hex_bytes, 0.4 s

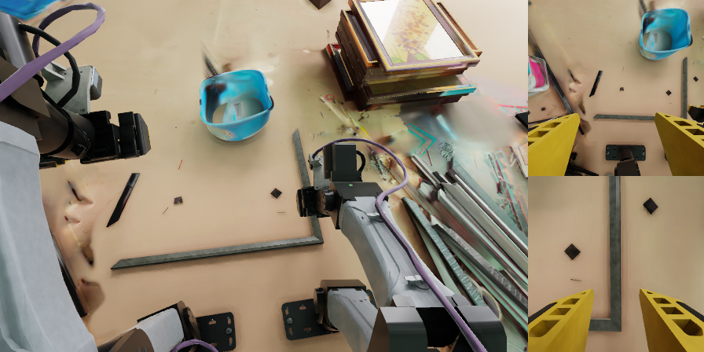R 127 622 280, -7 91 41, 99 2 12, 51. L -248 365 259, -7 88 47, 99 -1 17, 93. Camera 687, 0 87 49, 100 0 0

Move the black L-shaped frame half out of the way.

7AA7F388A8097FC80973D800800800800800800000
